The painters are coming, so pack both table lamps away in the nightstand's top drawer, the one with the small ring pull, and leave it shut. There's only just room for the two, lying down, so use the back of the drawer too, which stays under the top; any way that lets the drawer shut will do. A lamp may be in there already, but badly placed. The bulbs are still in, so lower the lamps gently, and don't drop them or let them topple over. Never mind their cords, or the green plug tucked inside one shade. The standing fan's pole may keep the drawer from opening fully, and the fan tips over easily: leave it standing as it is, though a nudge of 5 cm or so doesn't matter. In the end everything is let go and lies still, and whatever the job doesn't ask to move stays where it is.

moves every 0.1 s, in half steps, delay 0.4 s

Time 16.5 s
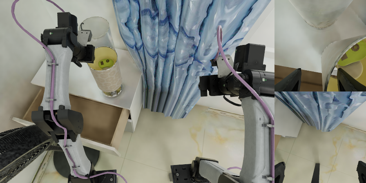C563 R566641325496588548600500507090 L442651367506590543599499488046

L507514499
L507514499
L507514499
L506512497
L503508497
L499502496
L499502496
L499502496
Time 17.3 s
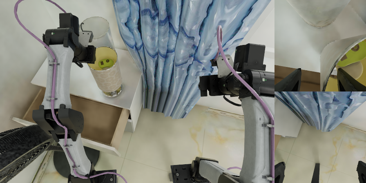C563 R566641325496588548600500507090 L444652368506591541599499488046

L499502496
L499502496
L499502496
L499502496
L499502496
L499502496
L499502496
L499502496
L499502496
L499502496
L499502496
L499502496499498501460
L499502496497498500460
L499502496497500500476
L497502497497500500493
L497500497497500500493
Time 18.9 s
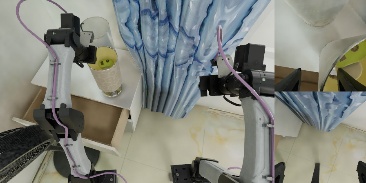C563 R566641325496588548600500507090 L444653368506591541599499488035

L497500497497500500493
L500476500504500499493
L503450503510500496493
L507414496521500494493
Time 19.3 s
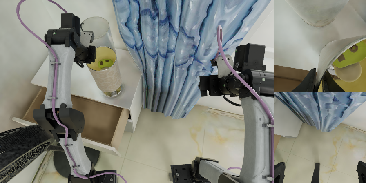C563 R566641325496588548600500507090 L444653368505591541599500488008

L513376488534500490493
L511338468547502489493
L509300448558504492493
L500280424566510501493
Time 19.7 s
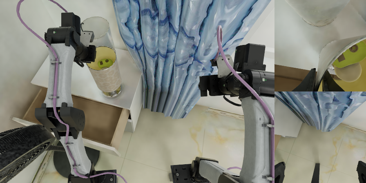C563 R566641325496588548600500507090 L444652368505592540599500488008

L492284409569518510493
L482328410561524522493
L472370420554526532493
L466410436546526542493
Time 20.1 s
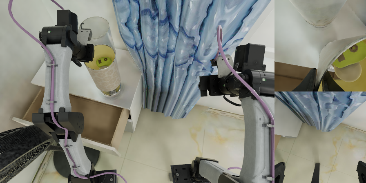C563 R566641325496588548600500507090 L444640362504588548599502488008

L461428446545524549493
L459436456546524553493
L456438459549524553493
L456442464551524556493
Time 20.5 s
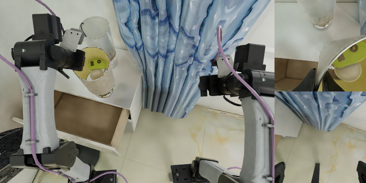C563 R566641325496588548600500507090 L441628344501582557596515477008

L456450470550522557493
L460462480550522560493
L459472488550522560493
L460486498551520562493
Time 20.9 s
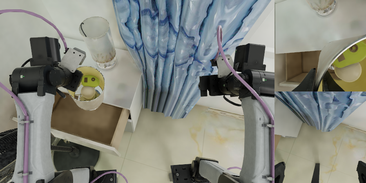C563 R566641325496588548600500507090 L436634331492581558587534464008

L460494507553520563493
L462494521555518563493
L466490534558516560493
L468468548559512552493
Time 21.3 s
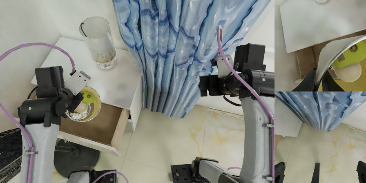C563 R566641325496588548600500507090 L433647321484577561571553453008

L472448558558510545493
L475412561558506534493
L476388560558502528493
L479376554556498522493
